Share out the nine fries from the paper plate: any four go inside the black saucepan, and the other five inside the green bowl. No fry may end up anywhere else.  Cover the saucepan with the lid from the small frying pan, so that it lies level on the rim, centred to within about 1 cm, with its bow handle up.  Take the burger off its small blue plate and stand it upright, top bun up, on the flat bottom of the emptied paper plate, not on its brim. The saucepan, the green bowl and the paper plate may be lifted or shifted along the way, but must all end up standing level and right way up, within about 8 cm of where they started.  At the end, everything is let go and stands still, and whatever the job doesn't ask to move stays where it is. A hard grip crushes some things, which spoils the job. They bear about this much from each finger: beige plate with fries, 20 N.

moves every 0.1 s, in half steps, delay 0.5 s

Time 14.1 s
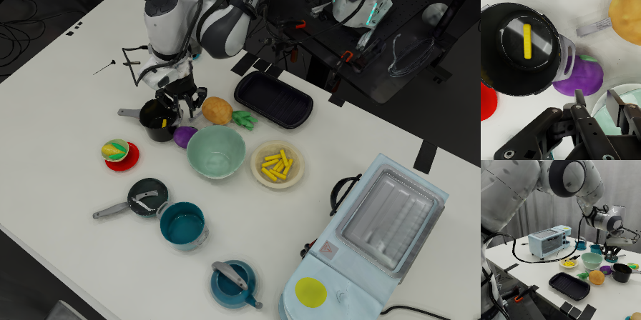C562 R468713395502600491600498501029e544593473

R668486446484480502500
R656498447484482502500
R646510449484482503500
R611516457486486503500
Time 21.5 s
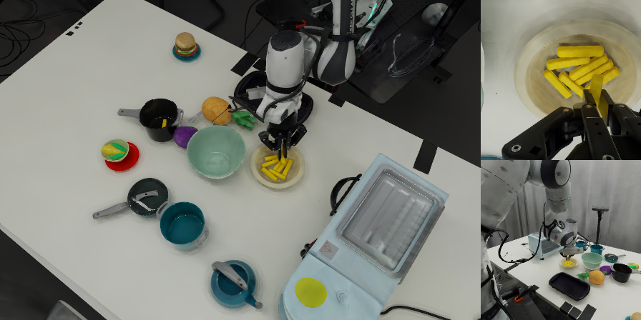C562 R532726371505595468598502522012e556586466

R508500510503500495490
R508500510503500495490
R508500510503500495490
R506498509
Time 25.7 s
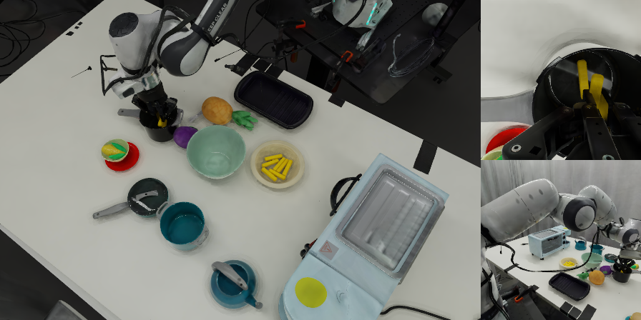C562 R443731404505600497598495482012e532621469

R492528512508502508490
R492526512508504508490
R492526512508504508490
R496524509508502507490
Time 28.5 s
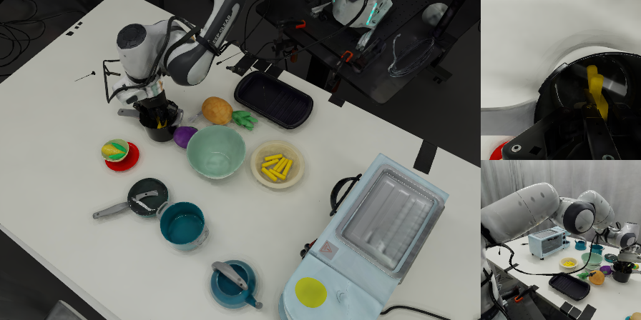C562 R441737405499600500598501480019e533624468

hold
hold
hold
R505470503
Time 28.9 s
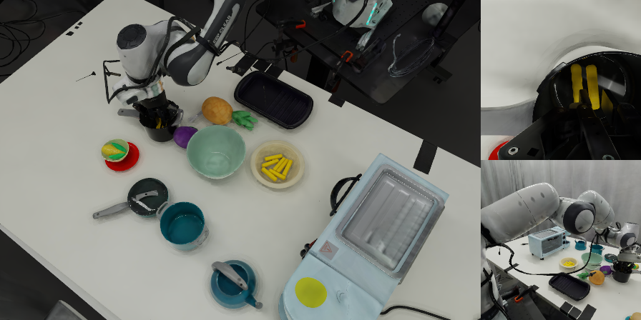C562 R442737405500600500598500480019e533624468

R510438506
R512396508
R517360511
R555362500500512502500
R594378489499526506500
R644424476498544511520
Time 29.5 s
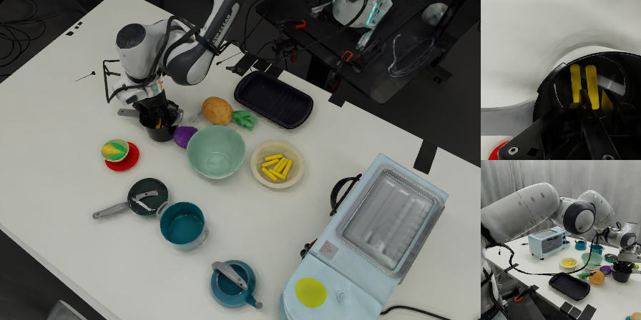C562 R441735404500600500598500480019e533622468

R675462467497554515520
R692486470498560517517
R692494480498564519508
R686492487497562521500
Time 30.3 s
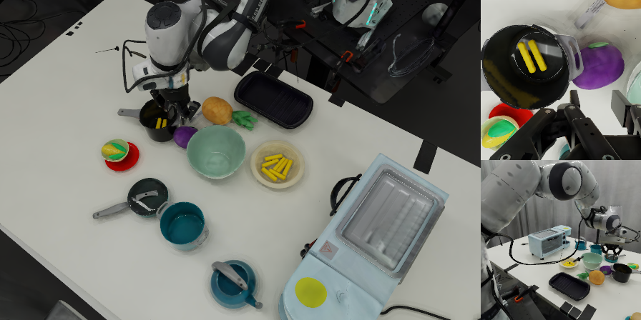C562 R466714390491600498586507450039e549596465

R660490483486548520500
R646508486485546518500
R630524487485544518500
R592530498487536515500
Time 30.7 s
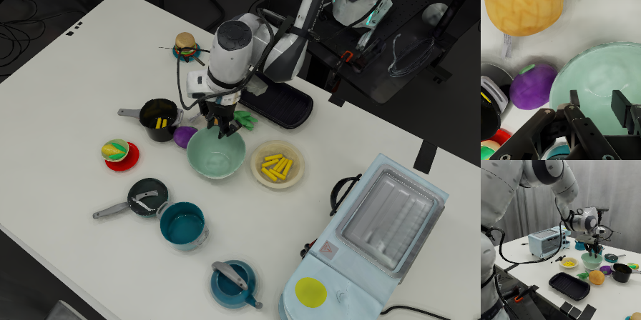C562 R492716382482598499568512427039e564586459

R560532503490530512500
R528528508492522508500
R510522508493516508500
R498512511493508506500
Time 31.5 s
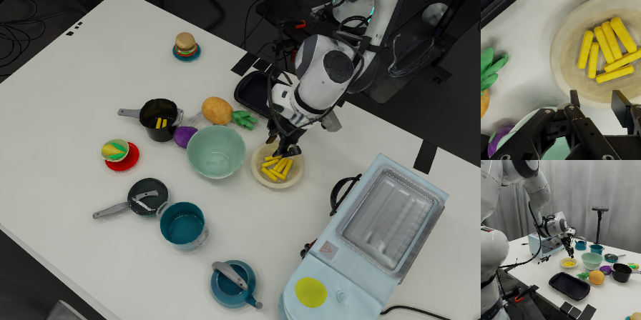C562 R525723374470595500536512407039e585584451

R498494511
R500494510
R504494509
R506492507
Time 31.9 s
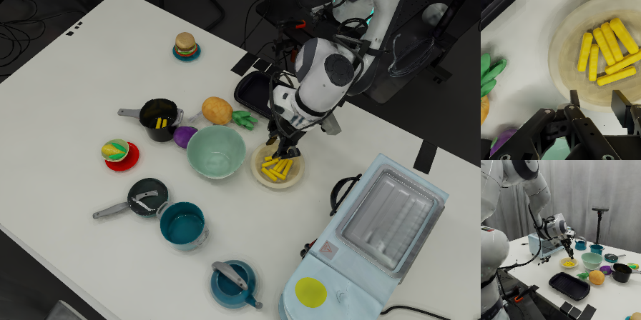C562 R524724374469595500534511407039e586585450

R505492505
R503490503
R500492502
R500496502
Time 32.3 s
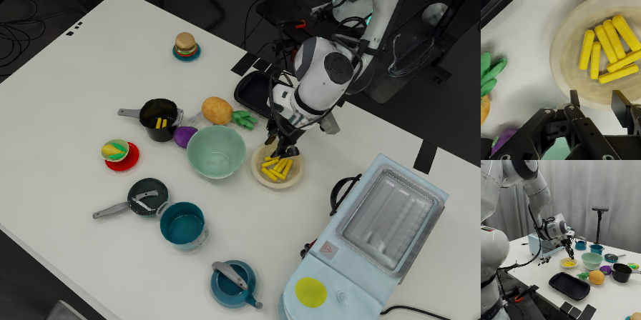C562 R524725374468595499534510406039e586585450

hold
hold
hold
hold
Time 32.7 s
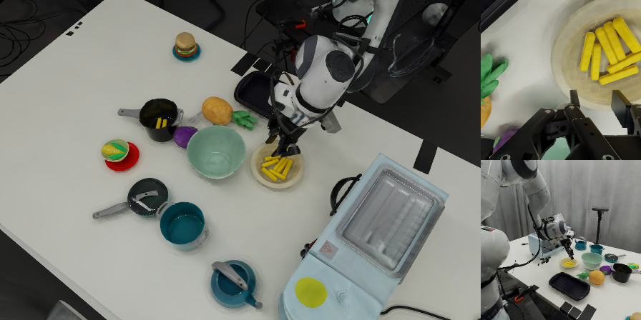C562 R524724375468595498534510406039e587584450

hold
R494512493499508515500
R490522490494516530500
R491542486491522541500
R494562481488522546500
R497566468487516534500
R494560456486508521500
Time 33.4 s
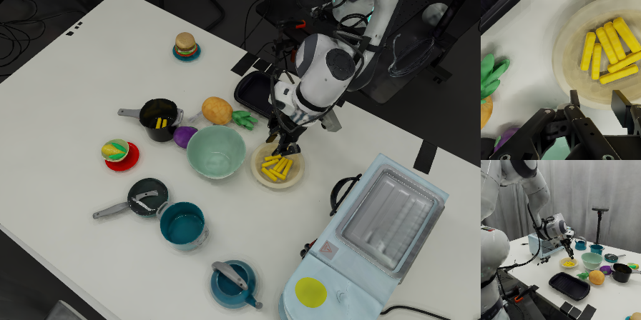C562 R524723375467594498533510406039e588584450

R487548460489502513500
R479536468492500508500
R481526480495500505500
R489522486
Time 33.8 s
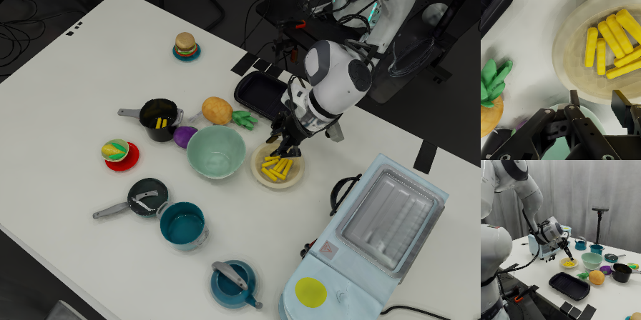C562 R524727376452588500521511403039e599589445

R495518485
R495514485
R494512483
R494510483
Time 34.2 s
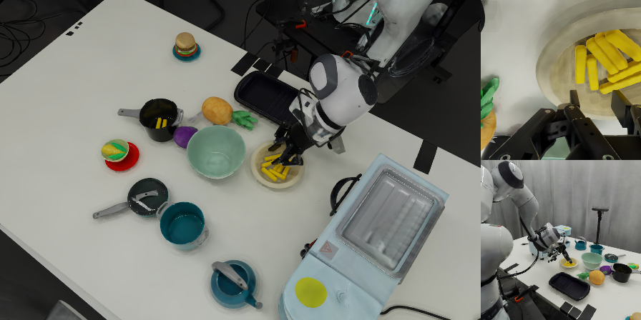C562 R525734374446584498518508402039e605597439

R494510483
R494510483
R495510485
R495508489
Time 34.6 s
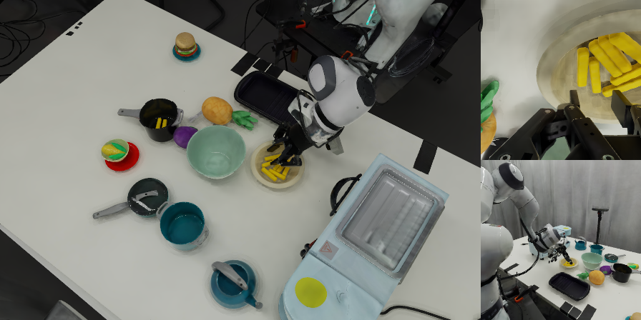C562 R525735374446584498517508402039e606598438

R498504492
hold
hold
hold
hold
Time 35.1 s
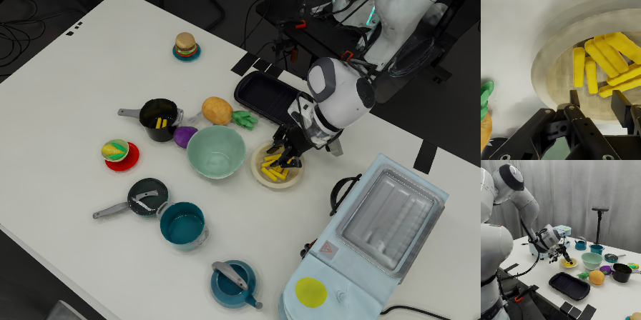C562 R524736372445584496518508402039e606600438

hold
R501500504
R501500504
R501500504
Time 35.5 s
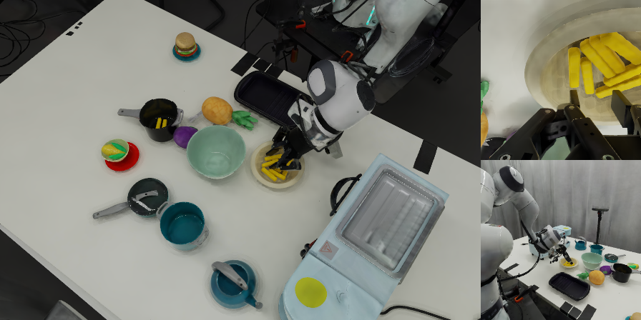C562 R524736371445583496518507402039e606601437

R501500504
R501500504
R499502504502498500493
R499506504502498500493
R494522518506498501495
R490538531511498502500
R490538531511498502500
R491532525509498502500
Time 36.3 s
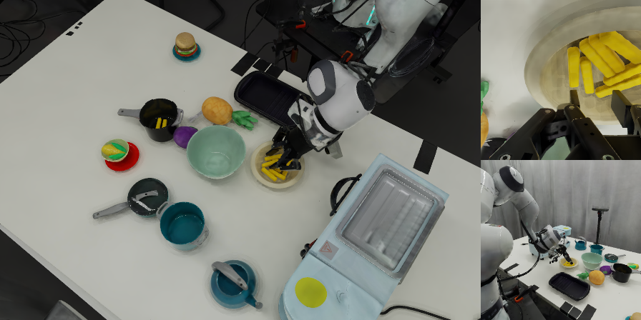C562 R524736371445583496518507402037e606601437

R495520505502498500500
R500508490
R501504485
R501502487
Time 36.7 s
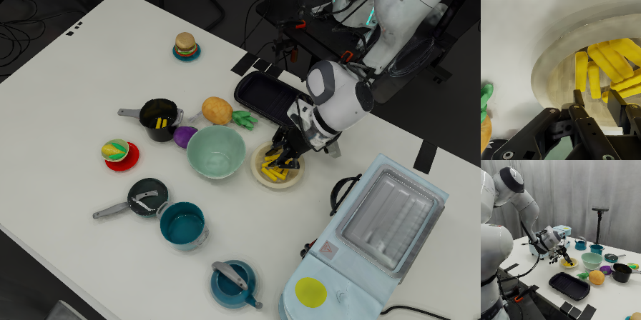C562 R523739375445583499518510402032e607602437

R500504490
R500504490
R500504490
R500504490
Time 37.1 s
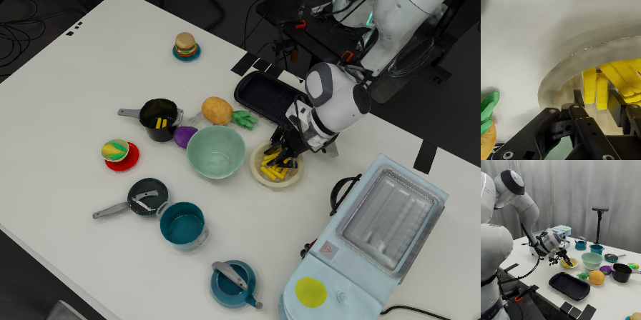C562 R523741376444583500518512402032e607604436

R500504492
R499506494
R499506496
R498504498
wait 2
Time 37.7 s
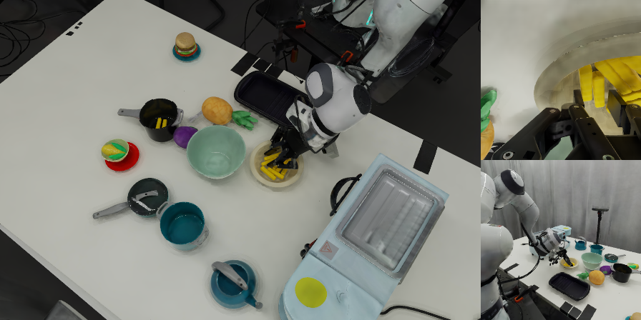C562 R523741375444583499518511402032e607604436

hold
hold
hold
R500500502498500500468
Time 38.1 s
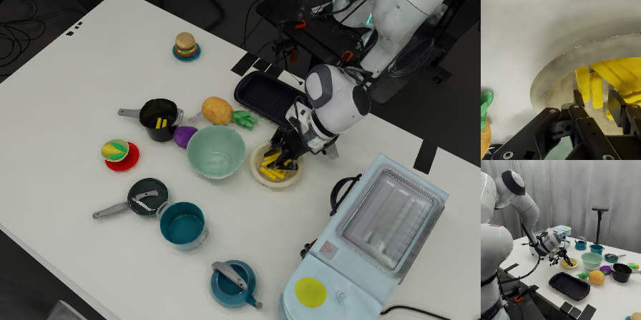C562 R523742374445583499519511402032e606604435

R500500502498500500468
R500500502498500500471
R500500502500502500479
R500500502500502500479
R501500504500502500479
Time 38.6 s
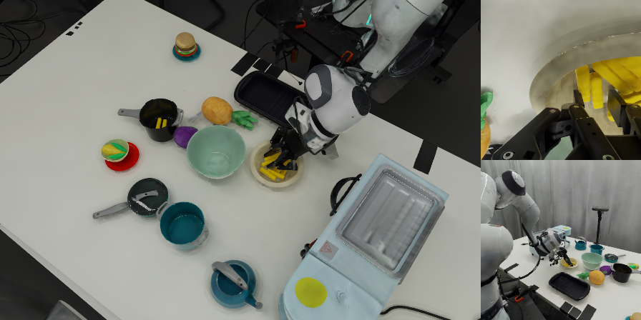C562 R523742374445583499519511402029e606604435

R501500504
hold
hold
hold
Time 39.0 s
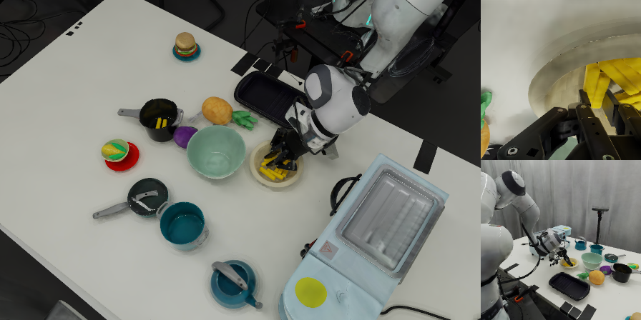C562 R523742374445583499518510402021e606604436

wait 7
R503476503
R503452505
R504420501
R505392495
R508390492
R509400494
R508424498503496497490
R506442501503494497490
R504462501504494499490
R502472502504494499490
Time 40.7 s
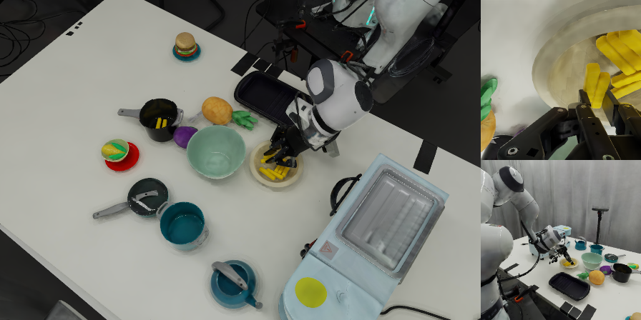C562 R522733373444583499516510402021e607599438

R502478502504494501490
R502478502504494501490
R502478500502494502490
R500478498502494500490
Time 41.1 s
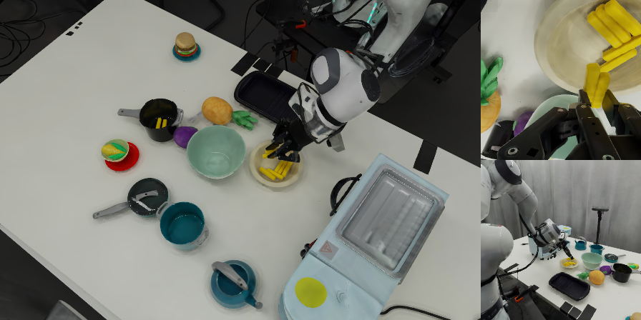C562 R523725372445583499516509402021e606593442

R500480500
R500484500
R500490502
hold
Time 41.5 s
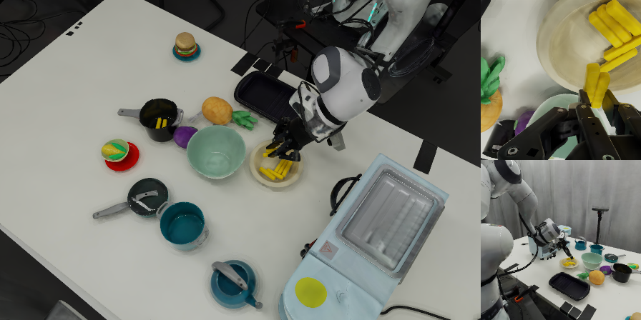C562 R523725373445583499516510402021e606592442

hold
R498504500
R498504498
R497504497
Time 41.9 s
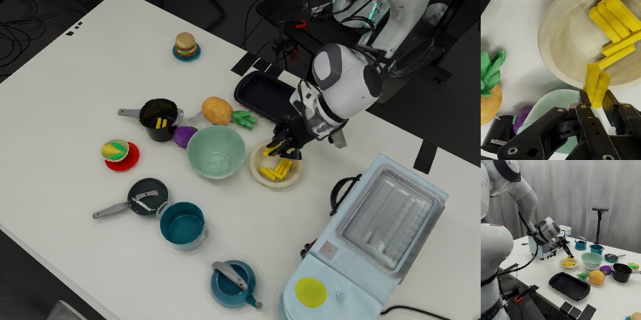C562 R523722372445583499518510402021e606591443

R497504497
R497504497
R499504496
R499504496
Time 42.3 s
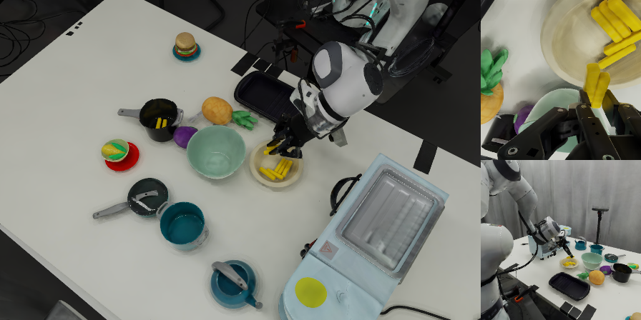C562 R523722373445584499518511402021e606589444

R499504496
R499504496
R484478502501496496490
R469452507502494491490
R428438524504490483490
R396430539507488474490
R369444554508486470490
R356460561505486468490
R356478561506486470490
R361494557508486470490
R366504552507484468490
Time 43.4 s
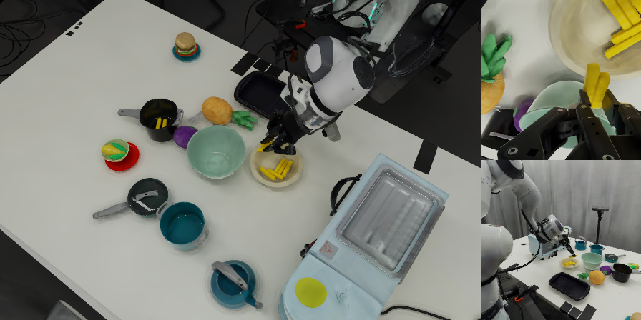C562 R517718375448586499522512403021e599587447

R366508544507484466490
R361514539505482466490
R356522536504480464490
R354532533504480464490
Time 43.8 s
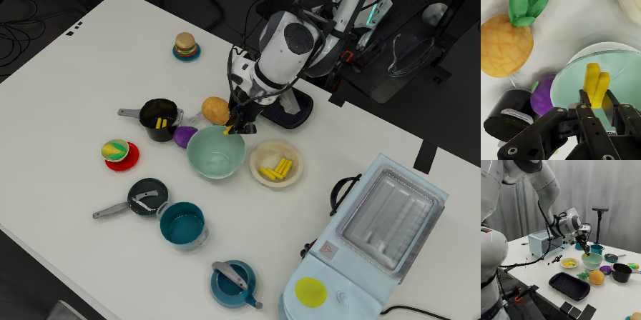C562 R489711387462593499532512406021e576582457

R350538527502480463490
R365562518500480465490
R377586507499482467490
R418620490499488476490
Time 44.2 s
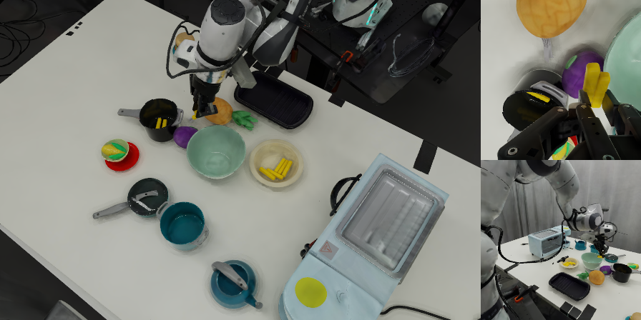C562 R467708397477597500543510410021e559586464

R451644474497494486490
R482640465496496493490
R502622463497498495490
R504588464
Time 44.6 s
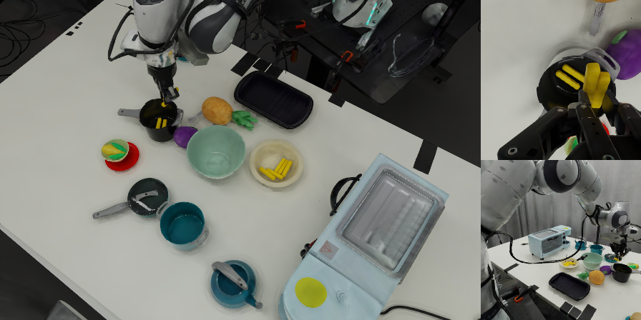C562 R448708406492600501552505415021e545597468

R502564471
R509544477
R521534483
R521528485
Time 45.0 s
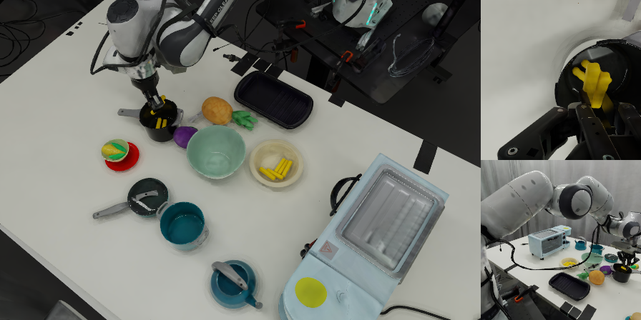C562 R439723408499600501555502417021e535615468

R524528487
R522528489
R522526489
R522526489
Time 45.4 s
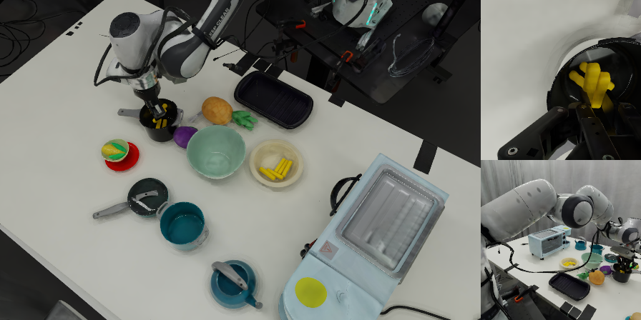C562 R439730406499600501556501417021e534621467

R522526489
R519522492
R512516497
R502508502
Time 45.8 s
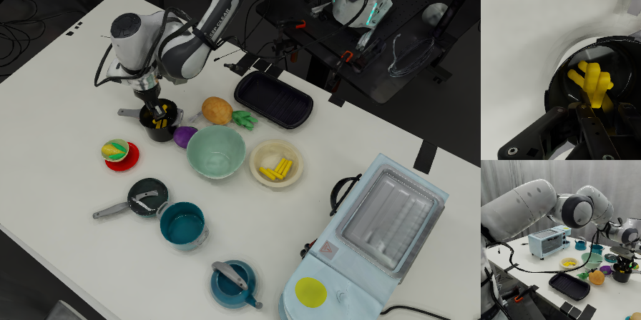C562 R439730406499600501556501417021e534621466

R498502502
R497498503
hold
hold
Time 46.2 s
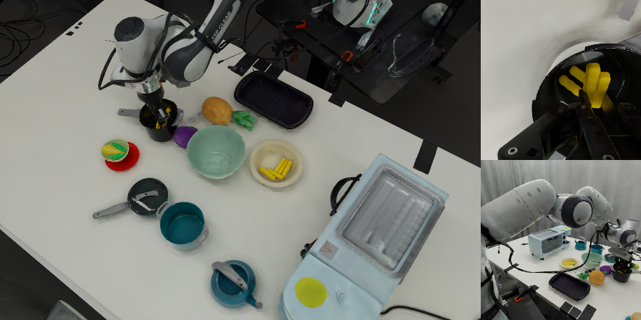C562 R442733404500600499555499417021e535621466

hold
hold
R500498498500500500514
R500498498500500500508
